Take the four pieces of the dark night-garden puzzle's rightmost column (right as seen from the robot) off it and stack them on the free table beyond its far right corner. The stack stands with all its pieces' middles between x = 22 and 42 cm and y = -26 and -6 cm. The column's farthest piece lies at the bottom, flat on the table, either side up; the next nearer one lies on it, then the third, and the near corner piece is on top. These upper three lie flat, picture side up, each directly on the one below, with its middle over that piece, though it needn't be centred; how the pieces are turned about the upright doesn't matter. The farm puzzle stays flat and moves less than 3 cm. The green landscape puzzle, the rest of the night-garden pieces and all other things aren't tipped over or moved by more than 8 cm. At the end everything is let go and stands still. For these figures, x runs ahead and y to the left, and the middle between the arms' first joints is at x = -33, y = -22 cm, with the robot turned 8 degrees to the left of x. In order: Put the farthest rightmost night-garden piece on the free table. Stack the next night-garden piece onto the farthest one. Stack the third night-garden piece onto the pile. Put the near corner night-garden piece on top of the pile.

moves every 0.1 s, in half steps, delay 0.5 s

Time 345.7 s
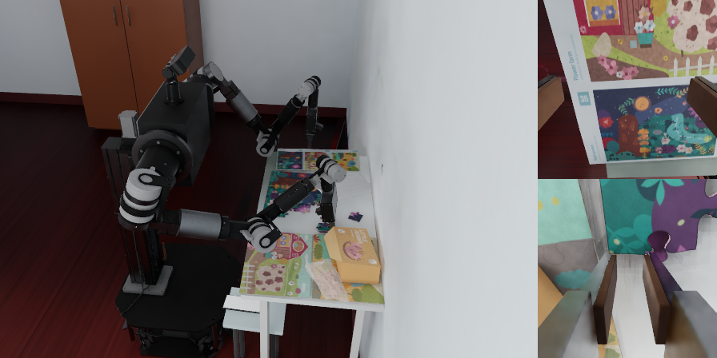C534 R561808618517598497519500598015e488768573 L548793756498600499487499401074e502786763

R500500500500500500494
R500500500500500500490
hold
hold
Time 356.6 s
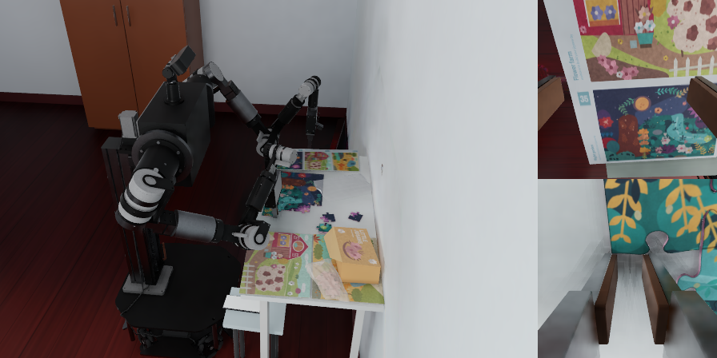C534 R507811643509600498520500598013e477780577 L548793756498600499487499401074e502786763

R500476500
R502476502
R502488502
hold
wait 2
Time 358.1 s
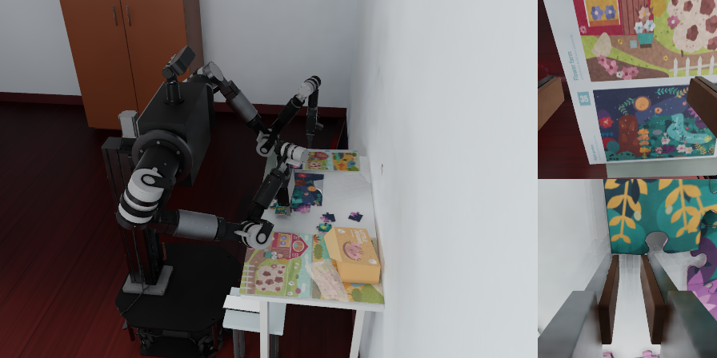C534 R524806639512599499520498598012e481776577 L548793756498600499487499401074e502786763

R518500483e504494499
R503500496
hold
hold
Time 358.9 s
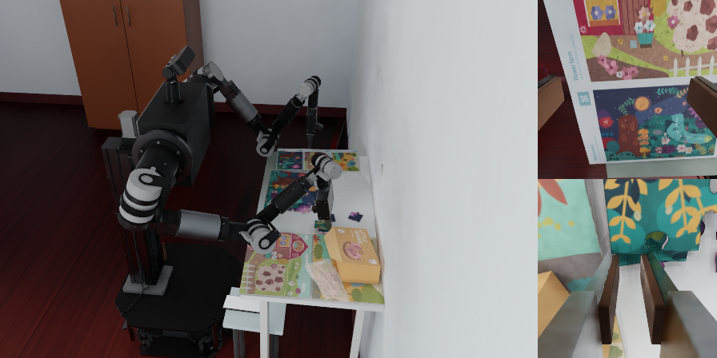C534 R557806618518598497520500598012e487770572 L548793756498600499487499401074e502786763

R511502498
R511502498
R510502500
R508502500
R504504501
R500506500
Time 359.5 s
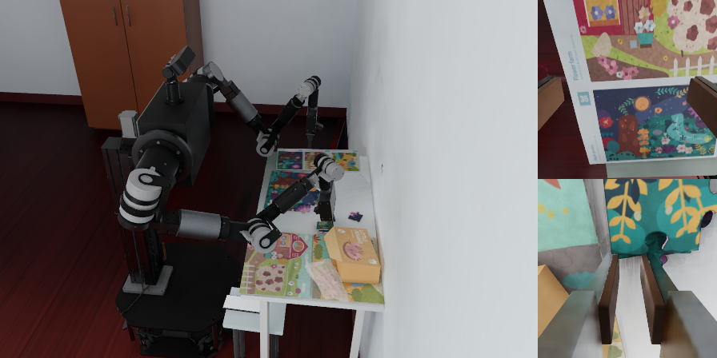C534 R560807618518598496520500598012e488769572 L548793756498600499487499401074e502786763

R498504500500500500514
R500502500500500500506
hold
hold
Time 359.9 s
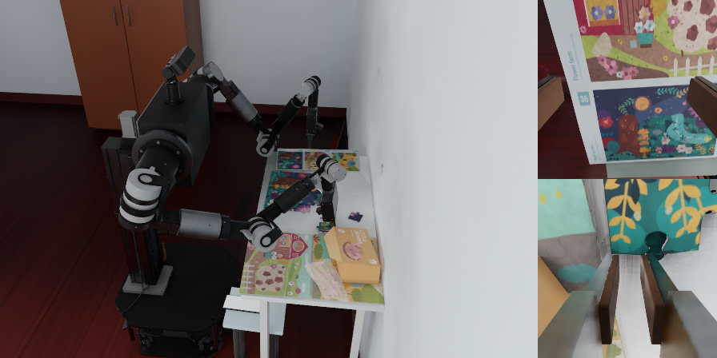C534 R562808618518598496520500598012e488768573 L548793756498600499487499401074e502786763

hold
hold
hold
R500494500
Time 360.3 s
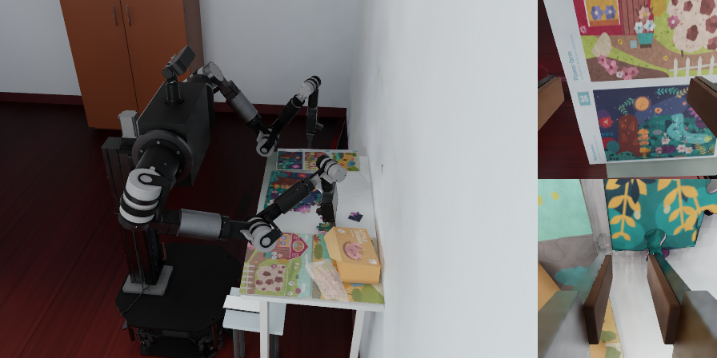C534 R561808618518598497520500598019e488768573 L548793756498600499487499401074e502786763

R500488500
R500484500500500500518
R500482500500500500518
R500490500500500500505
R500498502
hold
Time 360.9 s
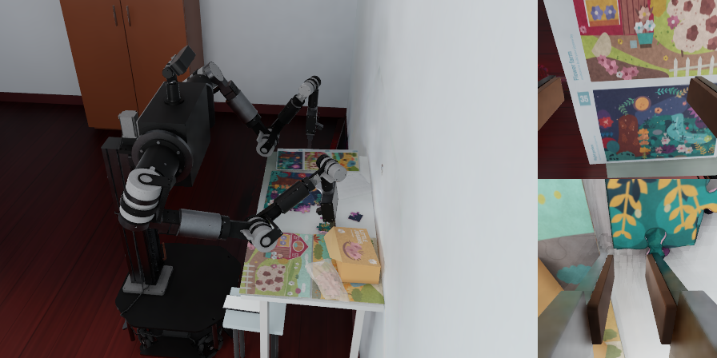C534 R562807618518598496520500598018e488767573 L548793756498600499487499401074e502786763

hold
hold
R489474502e501496504
R464430505e502490511
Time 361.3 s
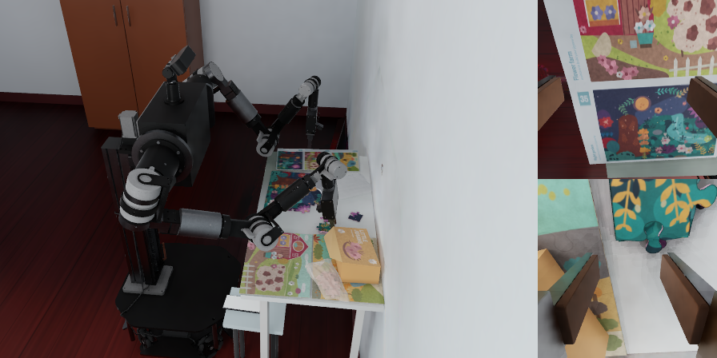C534 R561805617518598496520500598036e489766573 L548793756498600499487499401074e502786763

R460426506e501490513
R485466505e501494506
R500494502
hold
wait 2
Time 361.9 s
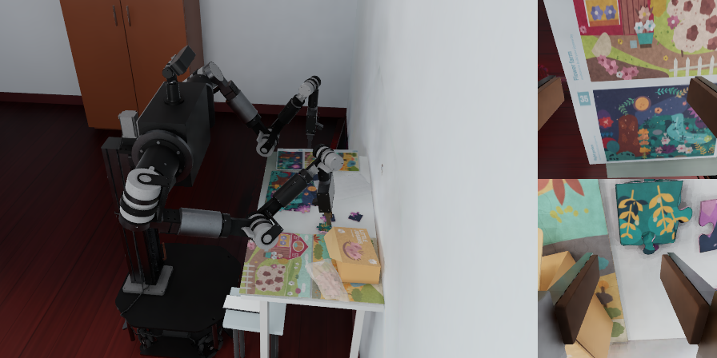C534 R556796618517598496520500598036e489765574 L548793756498600499487499401074e502786763

hold
hold
hold
hold
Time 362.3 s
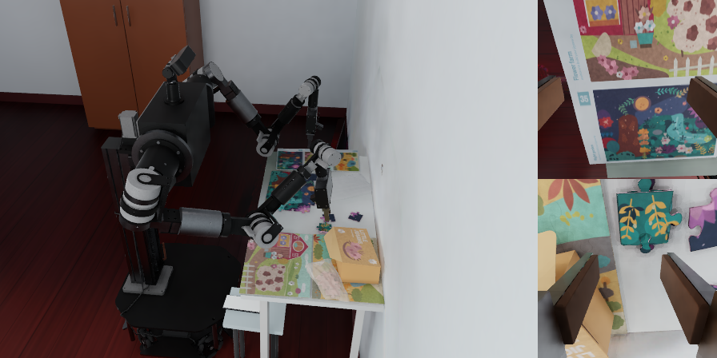C534 R555793618518598496520500598036e489764575 L548793756498600499487499401074e502786763

hold
hold
hold
hold
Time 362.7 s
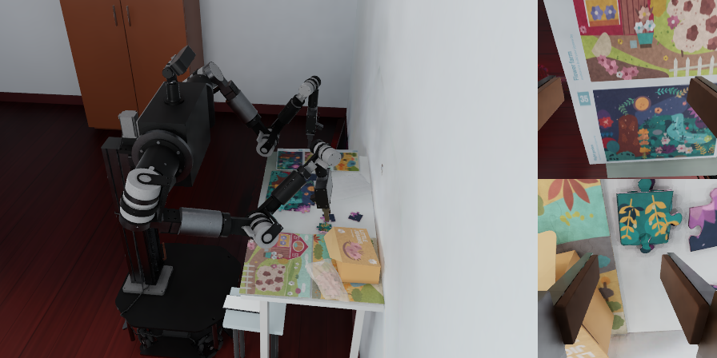C534 R555793618518598496520500598036e489764575 L548793756498600499487499401074e502786763

hold
hold
hold
hold
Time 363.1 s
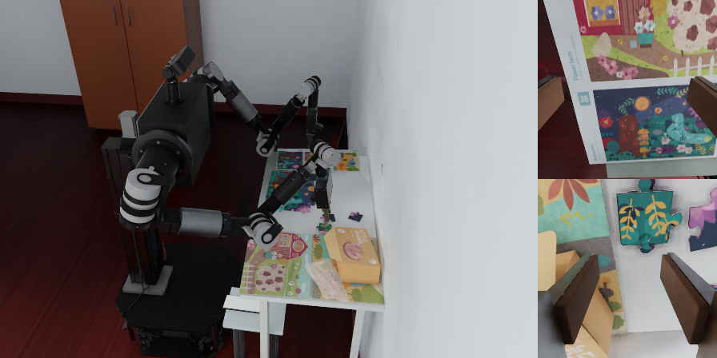C534 R555793618518598496520500598036e489764575 L548793756498600499487499401074e502786763

done
